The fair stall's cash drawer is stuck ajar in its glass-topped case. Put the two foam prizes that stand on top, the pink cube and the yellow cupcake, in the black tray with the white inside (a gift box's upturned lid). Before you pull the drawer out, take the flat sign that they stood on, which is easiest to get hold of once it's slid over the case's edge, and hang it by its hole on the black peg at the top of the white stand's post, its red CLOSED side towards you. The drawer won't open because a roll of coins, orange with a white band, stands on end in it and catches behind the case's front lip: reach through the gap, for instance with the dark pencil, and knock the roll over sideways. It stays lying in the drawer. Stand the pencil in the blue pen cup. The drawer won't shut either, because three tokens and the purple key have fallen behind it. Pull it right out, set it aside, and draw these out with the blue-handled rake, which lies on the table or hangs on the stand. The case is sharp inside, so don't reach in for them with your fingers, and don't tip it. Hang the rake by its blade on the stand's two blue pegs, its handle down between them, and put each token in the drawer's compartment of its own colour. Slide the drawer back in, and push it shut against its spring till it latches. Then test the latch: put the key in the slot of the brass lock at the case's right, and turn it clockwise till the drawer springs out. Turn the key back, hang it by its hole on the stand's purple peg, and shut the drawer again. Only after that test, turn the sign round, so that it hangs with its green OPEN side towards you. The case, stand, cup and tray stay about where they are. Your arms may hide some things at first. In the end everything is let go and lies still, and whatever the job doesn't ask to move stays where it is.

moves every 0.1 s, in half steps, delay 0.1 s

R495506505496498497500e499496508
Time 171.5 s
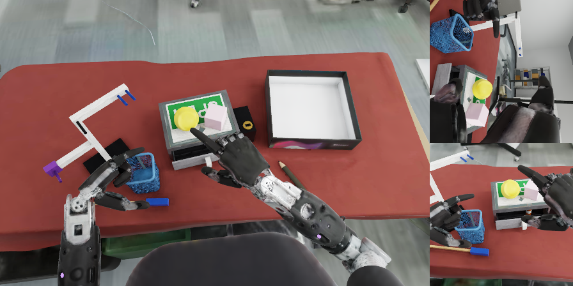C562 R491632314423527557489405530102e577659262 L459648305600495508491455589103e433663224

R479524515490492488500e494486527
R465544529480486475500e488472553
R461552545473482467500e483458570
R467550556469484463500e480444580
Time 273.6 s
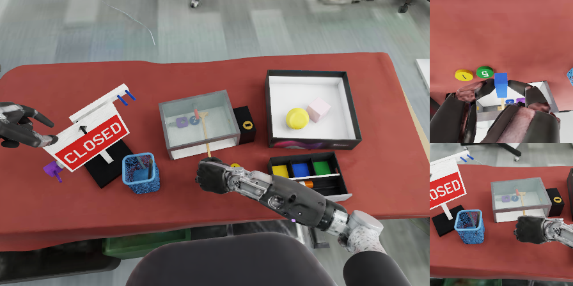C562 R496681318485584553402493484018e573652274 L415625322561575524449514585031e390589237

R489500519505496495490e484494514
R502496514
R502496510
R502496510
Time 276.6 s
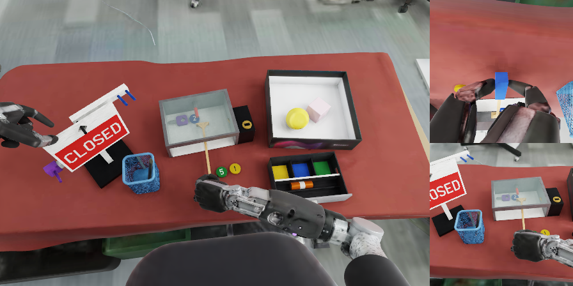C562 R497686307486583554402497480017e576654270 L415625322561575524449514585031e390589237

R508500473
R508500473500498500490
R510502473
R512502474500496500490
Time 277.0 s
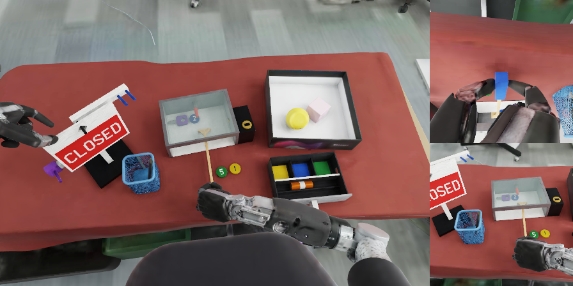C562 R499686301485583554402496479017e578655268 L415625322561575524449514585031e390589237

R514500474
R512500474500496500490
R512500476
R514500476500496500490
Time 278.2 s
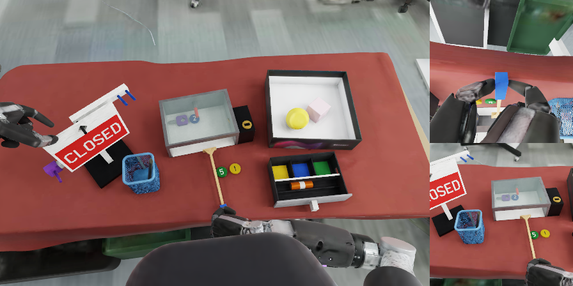C562 R507686286482583553404497472017e589653260 L415625322561575524449514585031e390589237

R514502474500496500490
R512500476500496502490e516500478
R507500483e509504481
R508500487498498500490
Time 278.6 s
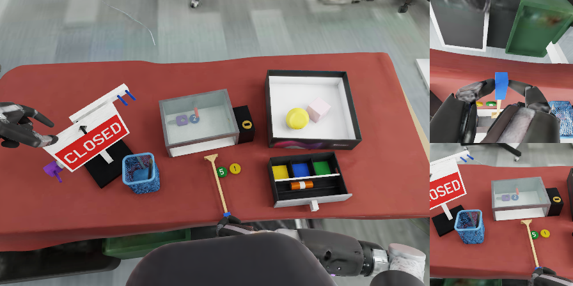C562 R509687281480582553405496469017e592652257 L415625322561575524449514585031e390589237

R508498485
R509500483500498500490
R508500485
R506500485500496500490
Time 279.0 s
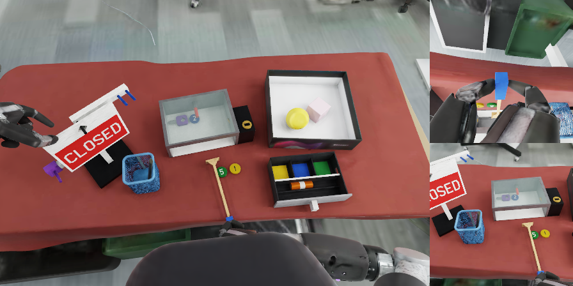C562 R511687279479583553405497468017e594651255 L415625322561575524449514585031e390589237

R506500485
R506500487
R503500492
R498490498
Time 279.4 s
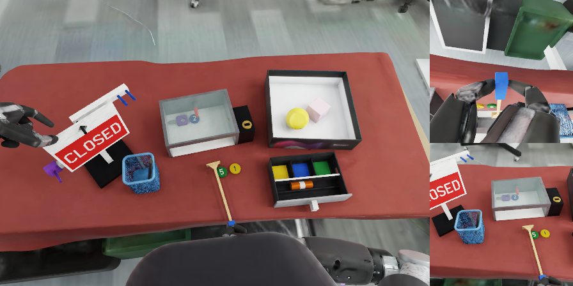C562 R512687276479583552406497467017e596650254 L415625322561575524449514585031e390589237

R498480502
R497474506
R497472508e495508495
R497484506e495508491
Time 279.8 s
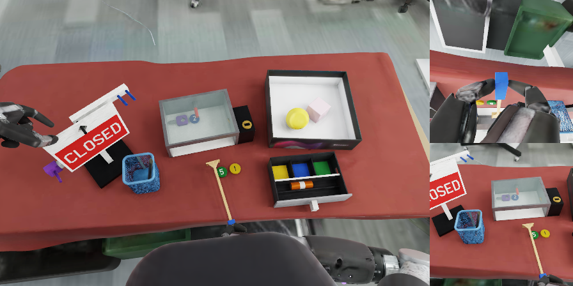C562 R512683277479583552406497467017e596650255 L415625322561575524449514585031e390589237

R498496500
hold
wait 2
R494502513e493504507
R479510545496504497490e473510530
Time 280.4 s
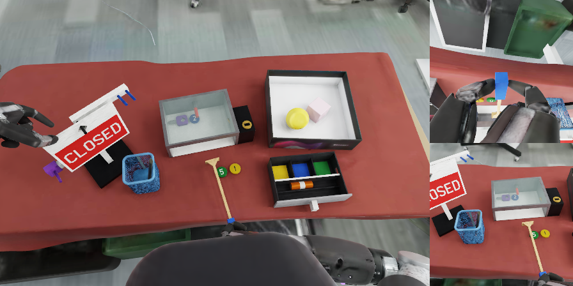C562 R512682277479583552406497467017e594651255 L415625322561575524449514585031e390589237

R461514583492508497490e449512557
R445506607492508499490e432508573
R439492606490508502490e426500574
R442484588489506504490e434494563
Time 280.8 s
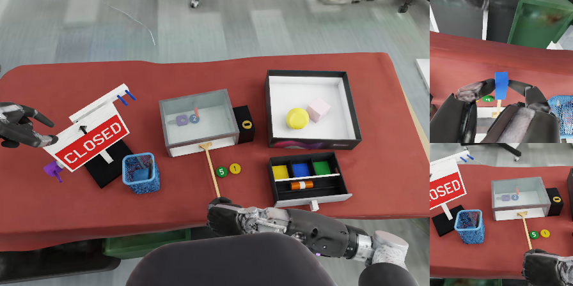C562 R503684294482586547404496471017e584653265 L415625322561575524449514585031e390589237

R459484556493504503490e455494540
R483492522e481496517
R497498506
hold
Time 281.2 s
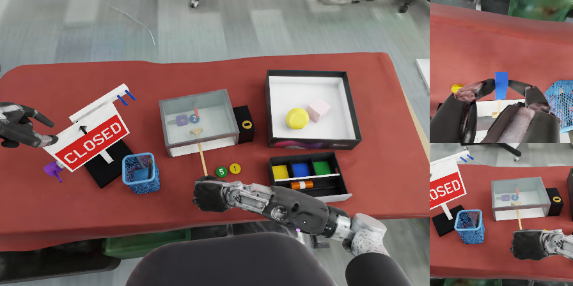C562 R496681304481588544404493474017e576652273 L415625322561575524449514585031e390589237

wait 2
R498502512e497498506
R492504541e483492518
R483504570e469486532
R483500586e462480537
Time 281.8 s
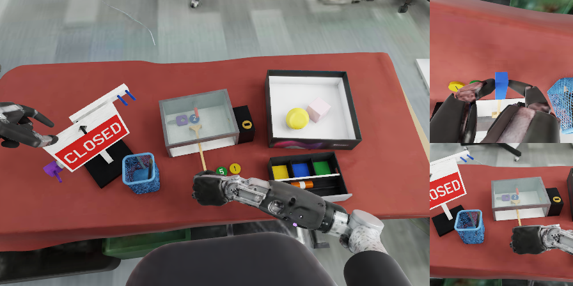C562 R495682309481588544404493474017e574651275 L415625322561575524449514585031e390589237

R484496578500504500490e463480533
R490494553e474486522
R495496521e489494508
R497498504
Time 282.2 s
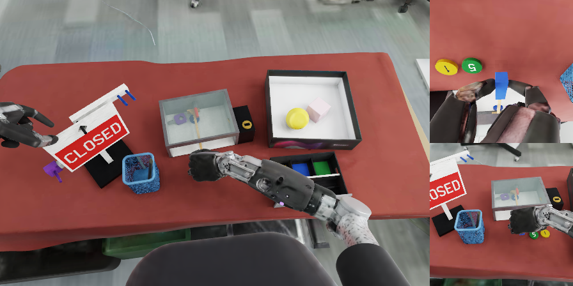C562 R492682322482588544403493476017e568648281 L415625322561575524449514585031e390589237

hold
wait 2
R500506500
R500512500
R500516500
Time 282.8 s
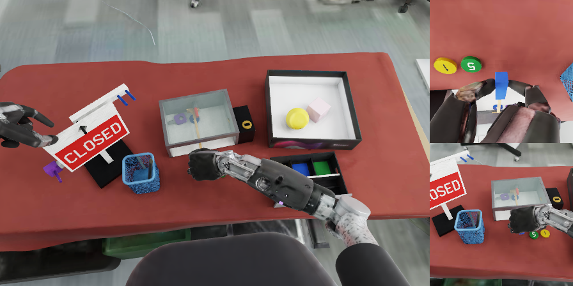C562 R492682323482588544403493475017e567648281 L415625322561575524449514585031e390589237

R500518498
R502512486e512490504
R504506476e518492503
R506500473
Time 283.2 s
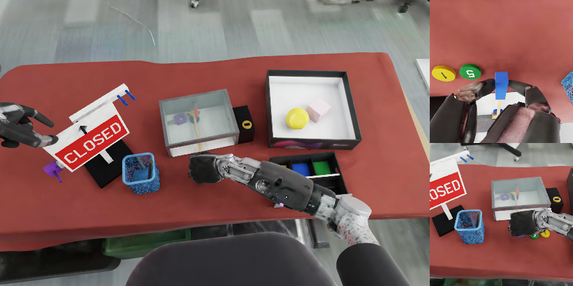C562 R492684321482588544403492476017e568648281 L415625322561575524449514585031e390589237

R507500471
R507502471
R507502471
R507502471
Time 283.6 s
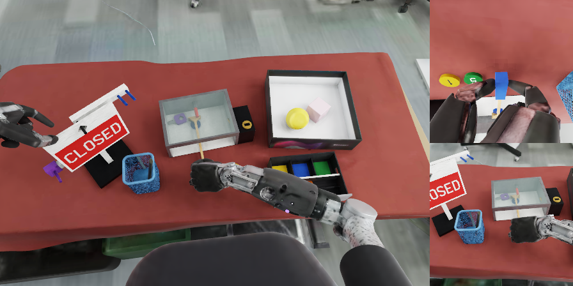C562 R493684316482588544403493476017e571648279 L415625322561575524449514585031e390589237

R506502473
R507502471
R507502471
R507502471
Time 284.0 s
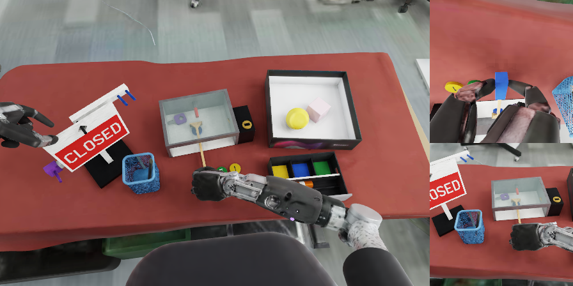C562 R495684310482588544403493476017e574650277 L415625322561575524449514585031e390589237

R507502471
R509502471
R508502473
R508502473500498500490
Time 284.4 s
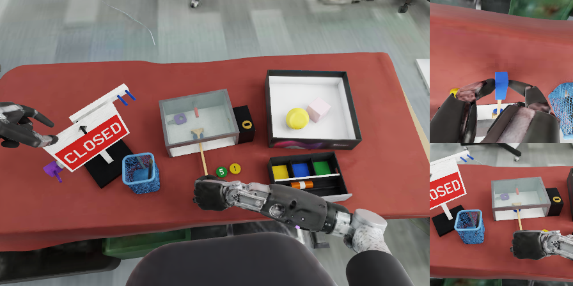C562 R496684304482588544403492475017e576651274 L415625322561575524449514585031e390589237

R509502471
R510502471
R510502473498498500490e517494497
R510502473e516492498
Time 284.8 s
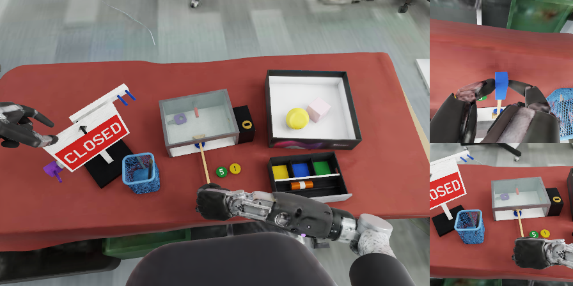C562 R498684299481588544404492475017e579651272 L415625322561575524449514585031e390589237

R510500473500496500490
R509500471
R509502471
R510502471
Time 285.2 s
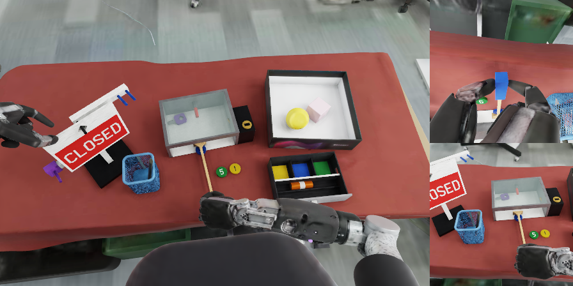C562 R500684293480588543404492473017e582650271 L415625322561575524449514585031e390589237

R510502471500498500490
R510504473
R510506473500498498490
R510506473
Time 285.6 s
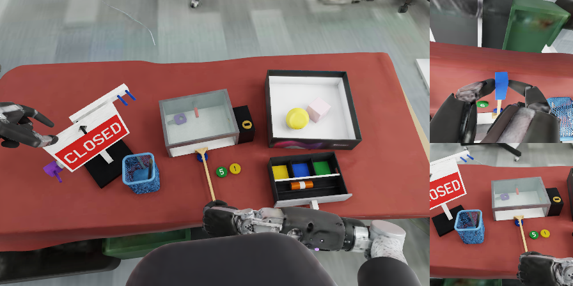C562 R502685288480588543404492472017e585650268 L415625322561575524449514585031e390589237

R510502473500498500490
R510502471
R508502473498498500490
R507502483
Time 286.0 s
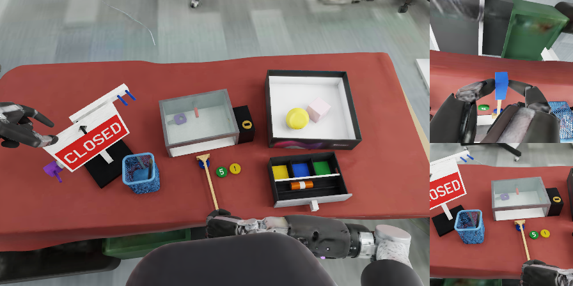C562 R504685283480588543405493471017e587650266 L415625322561575524449514585031e390589237

R506500485
R507500481500498500490
R507502481
R507502483
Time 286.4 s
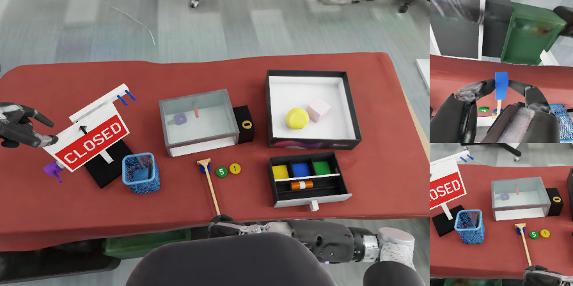C562 R505685280479588543405493469017e588650265 L415625322561575524449514585031e390589237

R505500483
R504500484
R504502486e506492503
R503502490e505492505
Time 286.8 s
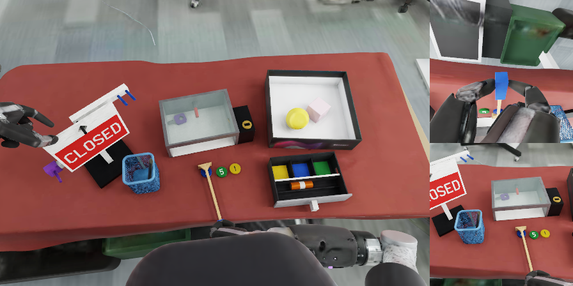C562 R506685277479588543405492469017e590650264 L415625322561575524449514585031e390589237

R502490498
R499480504
R497474506
R497474506
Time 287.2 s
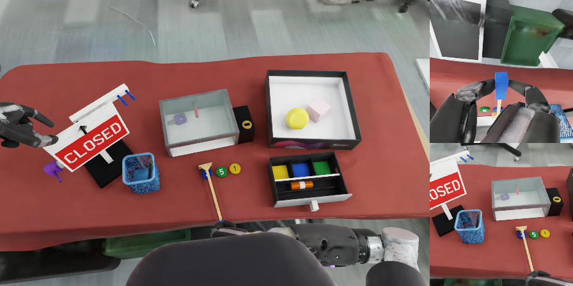C562 R506683276479588542405493469017e590649265 L415625322561575524449514585031e390589237

R499484504
R500494502
hold
hold
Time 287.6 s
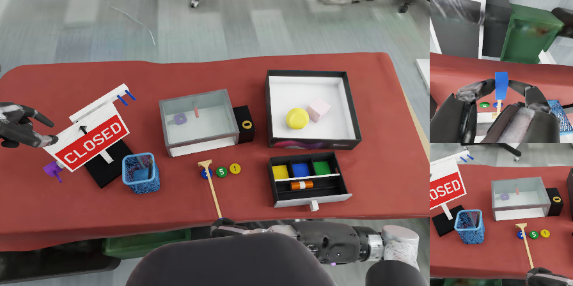C562 R506680277479588542405492469017e589648267 L415625322561575524449514585031e390589237

R490502523502496500490e492494515
R471502572504492503490e475482545
R457494611505492505490e460472565
R463488597505494505490e465474553
R483492546e484486524
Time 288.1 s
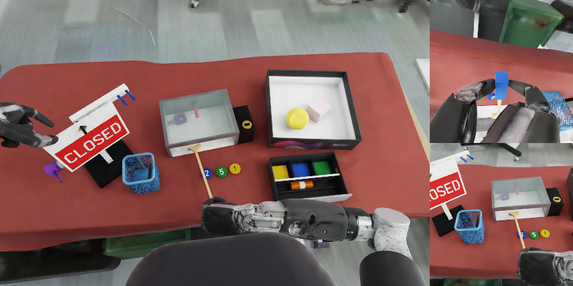C562 R499680292475587543407491464017e585645274 L415625322561575524449514585032e390589237

R497498510
hold
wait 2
R495502509500502500490e493502503
R481504533502504500490e476504510
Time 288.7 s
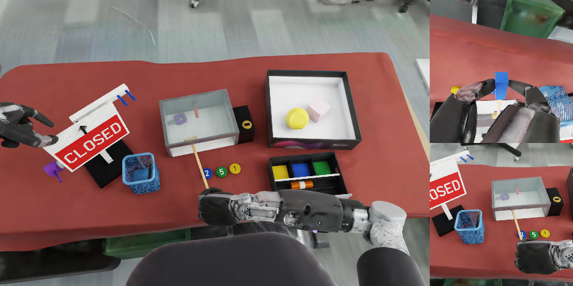C562 R498679296474586544407491464017e582644277 L415625322561575524449514585032e390589237

R464504561502508498490e454506521
R451502580502510498490e435506528
R443500584500510498490e425504529
R439500578498510498490e421500526
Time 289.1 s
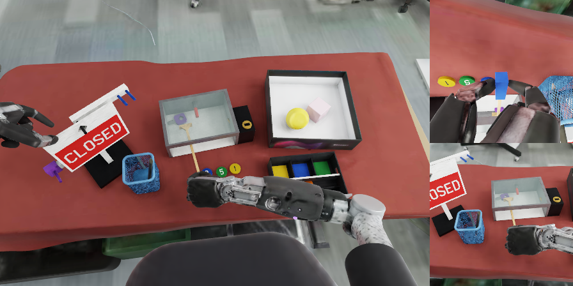C562 R490680309477586546405492469017e572645281 L415625322561575524449514585032e390589237

R444498564496510497490e426496521
R457498546496506497490e441494515
R474498526e464496509
R490500511e488498502
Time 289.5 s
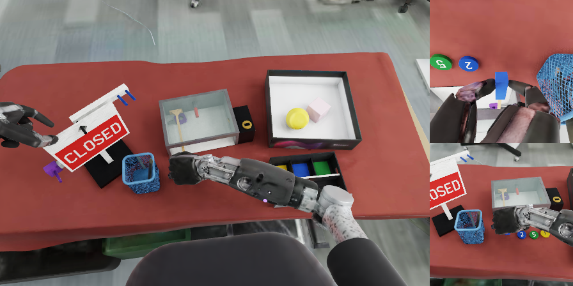C562 R480680320481587545404493474017e559644285 L415625322561575524449514585032e390589237

hold
hold
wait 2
R499506506
R498512510
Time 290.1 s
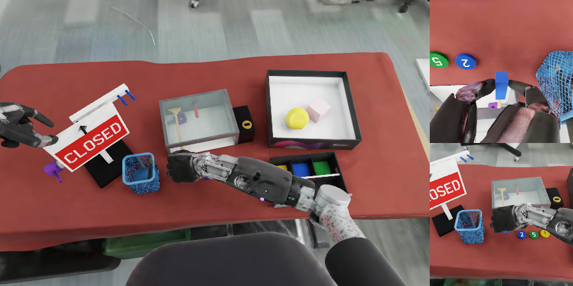C562 R479680321481587545404493474017e557644286 L415625322561575524449514585032e390589237

R499518506
R500520500
R500520498
R500522498
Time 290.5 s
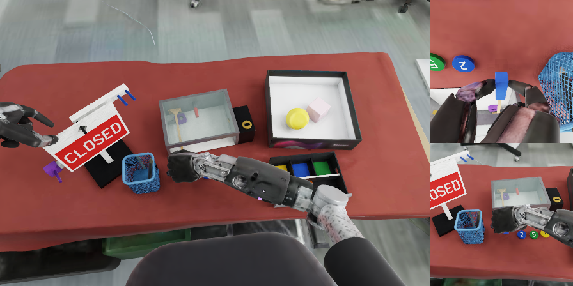C562 R479683322481587545404493474017e556645285 L415625322561575524449514585032e390589237

R504514488
R506506477
R506502473
R507502471
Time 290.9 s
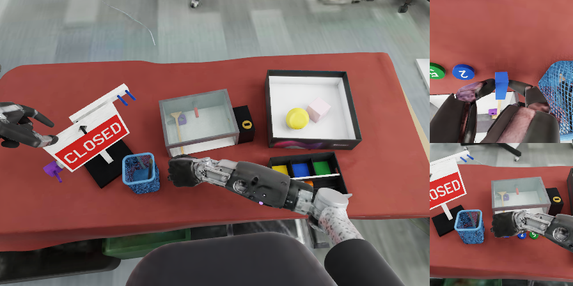C562 R479685319481587545404493474017e557646284 L415625322561575524449514585032e390589237

R509502471
R509502471
R506502473
R506502473
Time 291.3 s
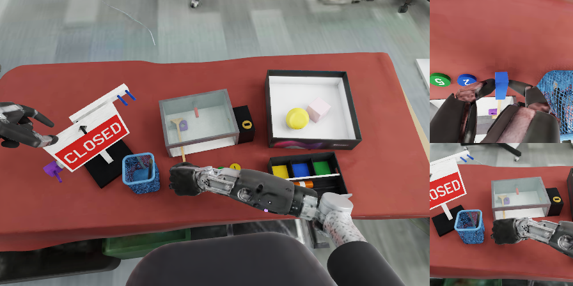C562 R480685314481587545404493474017e560648282 L415625322561575524449514585032e390589237

R507502471
R509502471
R509502471
R507502471
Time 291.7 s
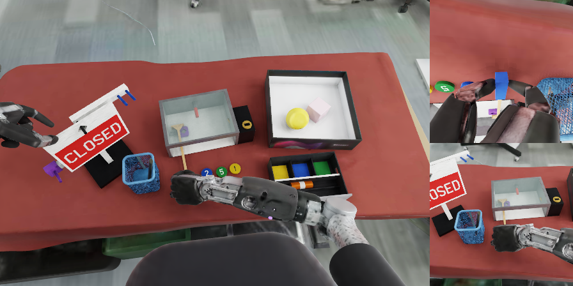C562 R481685308481587545404493474017e563650280 L415625322561575524449514585032e390589237

R507502471
R509502471
R510502473
R510502473
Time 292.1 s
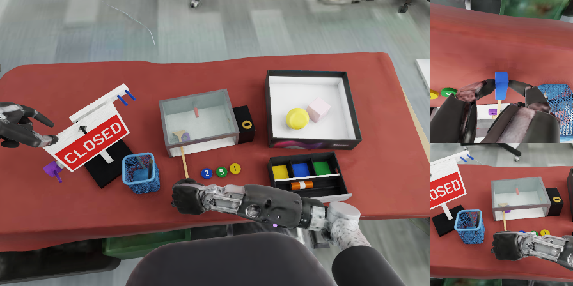C562 R483685303481587545404493474017e565651278 L415625322561575524449514585032e390589237

R512502474500498500490
R512502472
R514502474500498500490
R514502474500496500490e518492501
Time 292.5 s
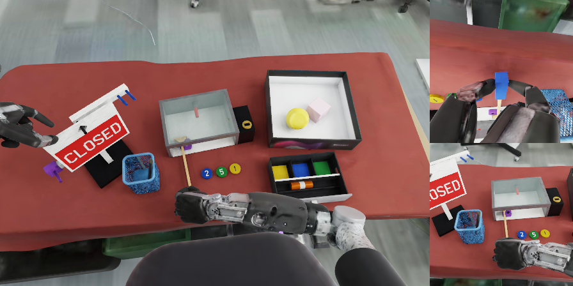C562 R485685297480587545404493473017e568652277 L415625322561575524449514585032e390589237

R514502474e518490503
R512500474500496500490
R512500474498496500490
R514502474498496498490
